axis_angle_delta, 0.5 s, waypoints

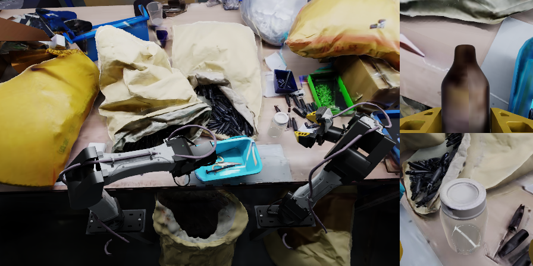R 306 -408 143, 61 71 -35, 76 -65 -1, 93. L 175 63 108, 37 13 -92, 38 -92 2, 33. Camera -163 -10 926, 50 0 -87, -3 -100 -2

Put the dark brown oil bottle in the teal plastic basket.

right position: 0.0 0.0 0.0; gripper: 9.4
left position: 3.9 -18.6 3.8; rotation: -0.37 -0.03 -0.93 15.2; gripper: 0.0
